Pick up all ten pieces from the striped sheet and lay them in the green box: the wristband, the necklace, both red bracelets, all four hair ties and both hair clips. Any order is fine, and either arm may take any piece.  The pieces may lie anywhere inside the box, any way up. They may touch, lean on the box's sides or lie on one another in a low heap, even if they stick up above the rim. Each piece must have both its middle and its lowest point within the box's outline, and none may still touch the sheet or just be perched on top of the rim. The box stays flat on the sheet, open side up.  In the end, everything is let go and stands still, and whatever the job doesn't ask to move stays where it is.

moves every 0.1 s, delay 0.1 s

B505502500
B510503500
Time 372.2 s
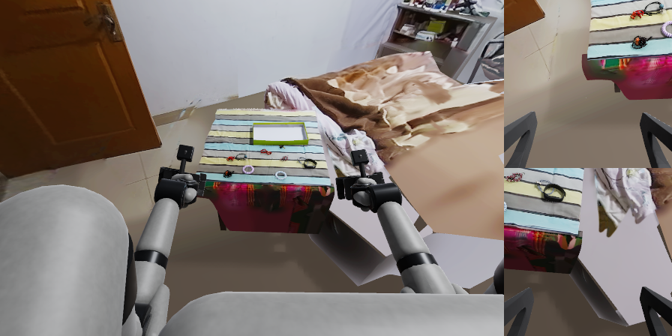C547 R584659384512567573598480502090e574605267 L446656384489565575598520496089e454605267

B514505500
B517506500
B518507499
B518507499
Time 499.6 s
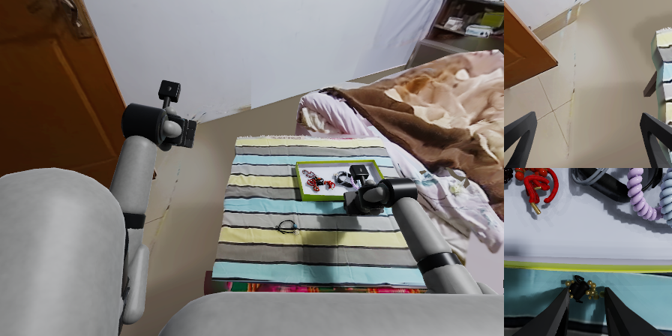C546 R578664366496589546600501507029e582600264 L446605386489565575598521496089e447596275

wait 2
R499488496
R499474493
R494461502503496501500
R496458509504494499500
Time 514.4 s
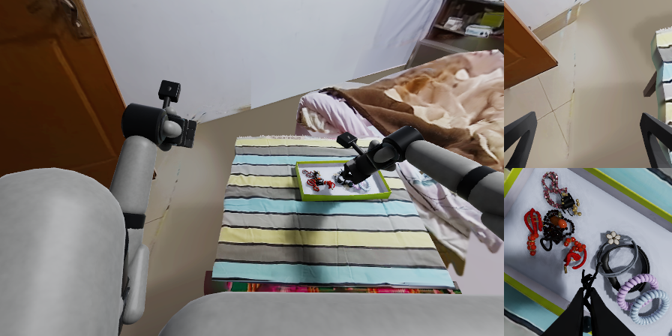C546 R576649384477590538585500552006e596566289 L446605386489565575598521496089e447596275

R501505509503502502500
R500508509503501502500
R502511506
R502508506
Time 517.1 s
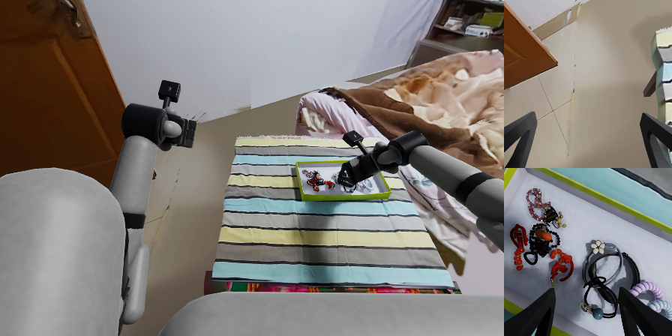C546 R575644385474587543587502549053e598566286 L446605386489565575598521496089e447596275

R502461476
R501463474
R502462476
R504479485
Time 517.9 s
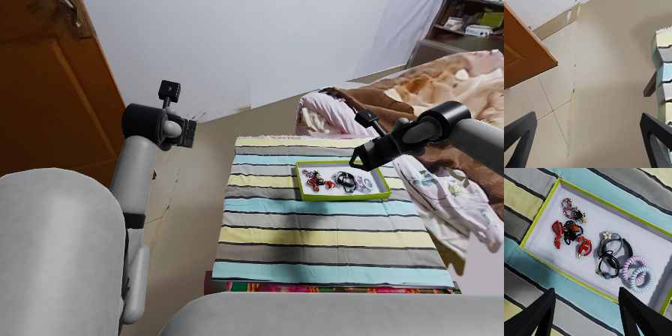C546 R574624376475587543587501549053e609556278 L446605386489565575598521496089e447596275

R503504496
R502503498
R501502498
hold
hold
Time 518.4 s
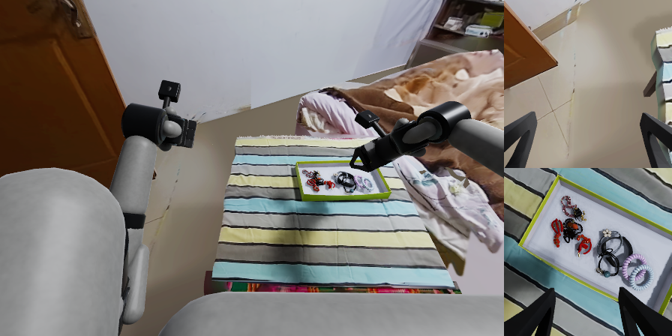C546 R574624376475587542587501549053e609556278 L446605386489565575598521496089e447596275

hold
hold
hold
hold
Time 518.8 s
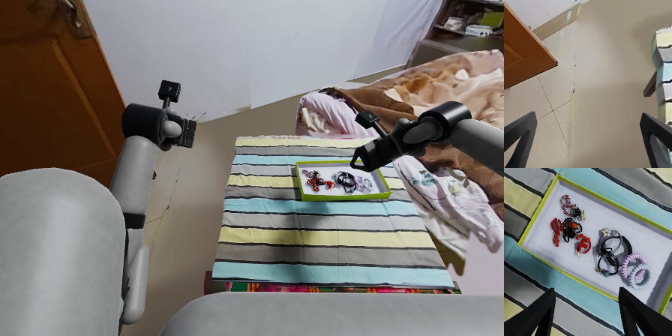C546 R575624376475587542587501549053e609556278 L446605386489565575598521496089e447596275

hold
hold
hold
hold
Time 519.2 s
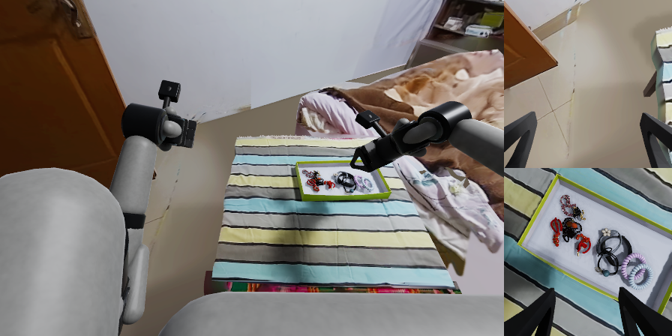C546 R575624376475587542587501549053e609556278 L446605386489565575598521496089e447596275

hold
hold
hold
hold
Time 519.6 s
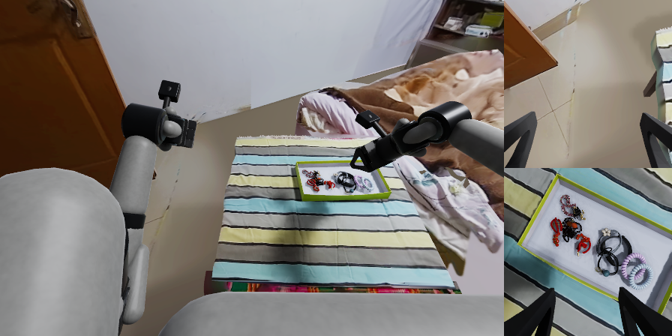C546 R575624376475587542587501549053e609556278 L446605386489565575598521496089e447596275

done
